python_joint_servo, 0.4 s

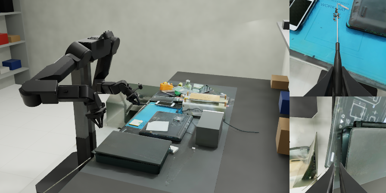R joints 28 64 -11 -125 -20 61 52, 213 -362 117, 28 2 -96, 96 6 29, 9. L joints -18 -3 -37 120 -28 50 -75, 246 131 72, 59 22 -77, 30 -95 -3, 15. Camera 939 -1669 826, -32 88 -34, 94 34 0
right.servo_j([0.489, 1.114, -0.193, -2.178, -0.343, 1.068, 0.915])
right.gripper.move(0.009)
left.servo_j([-0.315, -0.058, -0.652, 2.099, -0.496, 0.867, -1.304])
left.gripper.move(0.015)

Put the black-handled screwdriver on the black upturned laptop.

left.servo_j([-0.332, -0.021, -0.631, 2.122, -0.519, 0.851, -1.307])
left.gripper.move(0.000)
